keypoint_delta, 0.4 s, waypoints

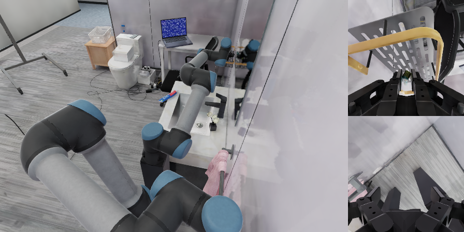R 88 679 135, -1 100 0, -80 -1 -60, 85. L 449 778 1556, 28 69 67, -88 -9 46, 15. Camera 1557, 0 69 72, 100 0 0

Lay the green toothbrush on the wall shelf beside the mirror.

L500509501514501493487498507
